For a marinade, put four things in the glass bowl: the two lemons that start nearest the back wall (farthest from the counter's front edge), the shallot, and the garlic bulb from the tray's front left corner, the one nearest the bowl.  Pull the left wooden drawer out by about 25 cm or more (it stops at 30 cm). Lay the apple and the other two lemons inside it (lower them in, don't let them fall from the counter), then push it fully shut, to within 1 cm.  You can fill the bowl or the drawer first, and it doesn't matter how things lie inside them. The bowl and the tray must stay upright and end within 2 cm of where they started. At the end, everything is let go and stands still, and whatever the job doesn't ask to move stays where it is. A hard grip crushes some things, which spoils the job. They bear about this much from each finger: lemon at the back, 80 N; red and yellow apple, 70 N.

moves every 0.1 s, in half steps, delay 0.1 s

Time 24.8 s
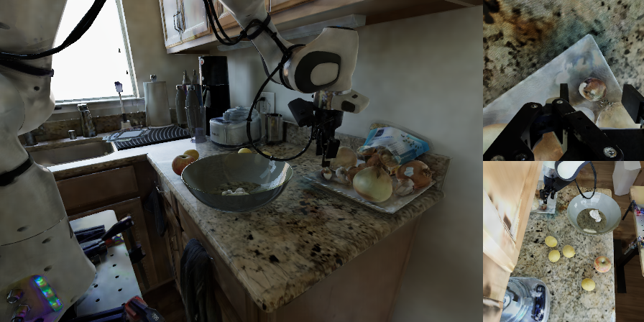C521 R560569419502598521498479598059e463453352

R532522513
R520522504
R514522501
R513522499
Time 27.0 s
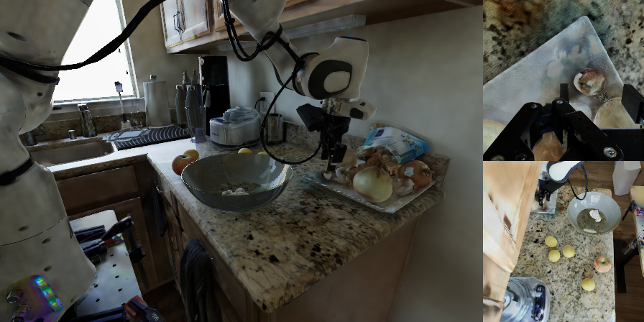C521 R563575421499598519498481598059e469460355

R511560515
R515556515
R517550516
R520536512503502495500
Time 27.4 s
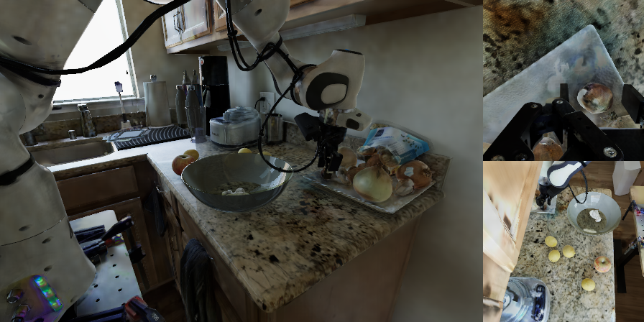C521 R561582422498598519498481598059e471463356

R522522511503502495500
R525514509503502495500
R525510509503502495500
R525510509503502495500
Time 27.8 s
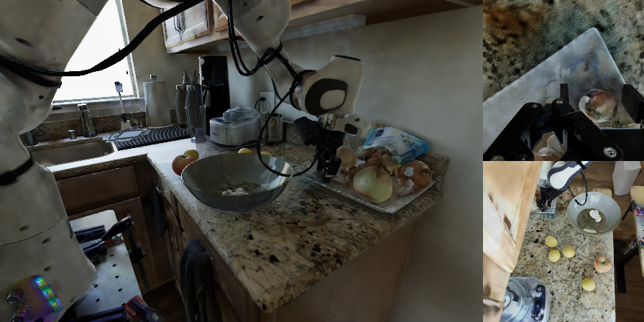C521 R561584422498598519498481598059e472464356

R523510509503502495500
R519512508
R513510507
R507506504
